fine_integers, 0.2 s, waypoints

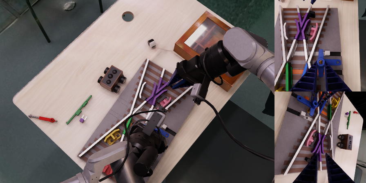R 416 -325 105, 11 63 -77, 61 57 55, 20. L 323 -211 66, 31 -57 -76, -88 -48 0, 17. Camera 169 -56 1024, 29 -16 -94, -48 -88 0
41617,-32528,10453,-9757,-26775,-10130,2026,32288,-21127,6561,22886,-13558,8357,1689

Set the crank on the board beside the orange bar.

41614,-32536,10443,-9766,-26780,-10116,2020,32224,-21141,6061,22834,-13621,8226,1422
